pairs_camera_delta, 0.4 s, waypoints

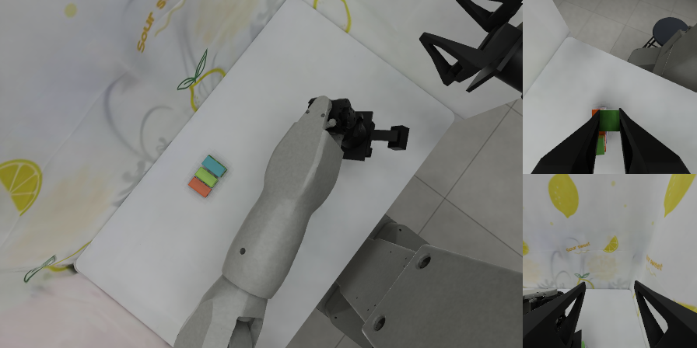R 252 -213 419, -79 -59 14, 60 -80 6, 74. L 238 -64 706, 56 18 81, -20 98 -7, 28. Camera 839, 0 -7 -100

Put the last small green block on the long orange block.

R: position x=+0 y=+0 z=+0 rotation rx=+0.2 ry=+0.2 rz=-0.2 grip=+1 | L: position x=-9 y=-25 z=+26 rotation rx=-0.1 ry=-0.2 rz=-3.6 grip=-28
